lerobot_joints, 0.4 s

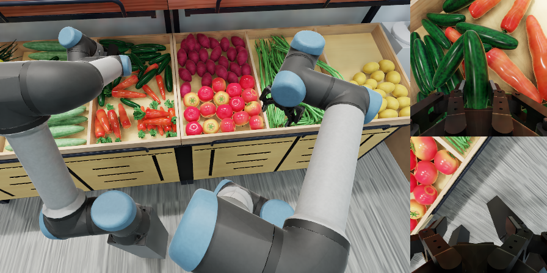R joints -204 -116 117 -89 -91 17, 323 -251 894, -4 0 -100, -66 -75 2, 85. L joints -170 -65 101 -151 -112 110, 670 403 762, 45 -30 -84, -84 19 -52, 31. Camera -171 -18 1539, 53 1 -85, 5 -100 2
{"right_j1.pos": -204.4, "right_j2.pos": -116.1, "right_j3.pos": 117.0, "right_j4.pos": -89.0, "right_j5.pos": -90.9, "right_j6.pos": 17.0, "right_grip.pos": 100, "left_j1.pos": -170.5, "left_j2.pos": -65.2, "left_j3.pos": 100.6, "left_j4.pos": -150.5, "left_j5.pos": -111.9, "left_j6.pos": 110.3, "left_grip.pos": 36}

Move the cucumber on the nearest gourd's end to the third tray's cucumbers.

{"right_j1.pos": -204.4, "right_j2.pos": -116.1, "right_j3.pos": 117.0, "right_j4.pos": -89.0, "right_j5.pos": -90.9, "right_j6.pos": 17.0, "right_grip.pos": 100, "left_j1.pos": -170.5, "left_j2.pos": -63.5, "left_j3.pos": 101.5, "left_j4.pos": -153.0, "left_j5.pos": -111.9, "left_j6.pos": 110.3, "left_grip.pos": 14}
